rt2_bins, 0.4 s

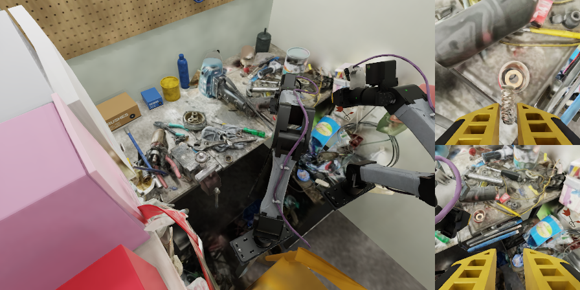R 260 -263 251, 73 -19 -66, -25 -97 -1, 22. L 423 -159 73, 40 -36 -85, -65 -76 2, 12. Camera -105 425 827, 52 -27 -81, -45 -89 0

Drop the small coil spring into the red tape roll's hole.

0 128 128 128 128 128 128 193 129 123 120 128 129 128 230
